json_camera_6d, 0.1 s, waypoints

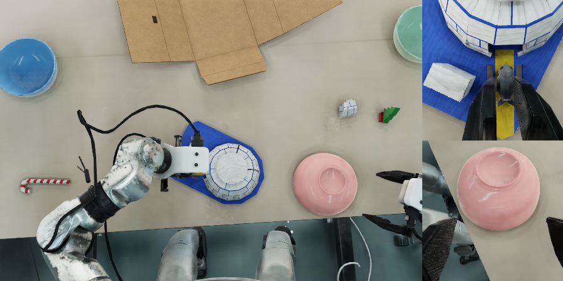R 316 108 743, -72 -15 68, 40 -88 23, 81. L -43 61 809, 48 20 85, -1 97 -23, 15. Camera 826, 0 -22 -98
{"right": {"position": [0.316, 0.108, 0.743], "rotation": [-0.561, -0.442, -0.700, 0.405, -0.884, 0.233], "gripper": 0.081}, "left": {"position": [-0.043, 0.061, 0.809], "rotation": [0.878, -0.097, -0.469, -0.012, 0.974, -0.225], "gripper": 0.015}}

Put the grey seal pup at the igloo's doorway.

{"right": {"position": [0.317, 0.108, 0.743], "rotation": [-0.560, -0.452, -0.694, 0.420, -0.877, 0.233], "gripper": 0.079}, "left": {"position": [-0.039, 0.061, 0.809], "rotation": [0.876, -0.097, -0.472, -0.015, 0.974, -0.228], "gripper": 0.000}}
